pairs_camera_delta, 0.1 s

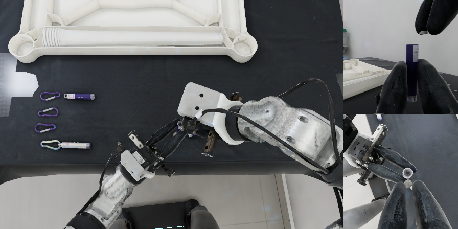R 38 18 557, -57 5 82, 30 -92 27, 7. L 12 28 601, 71 -69 -16, 66 72 -19, 12. Camera 719, 3 -26 -96

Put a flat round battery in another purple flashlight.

R: position x=-1 y=-1 z=+0 rotation rx=+0.5 ry=+0.3 rz=-0.2 grip=-3 | L: position x=+0 y=+0 z=+0 grip=-12
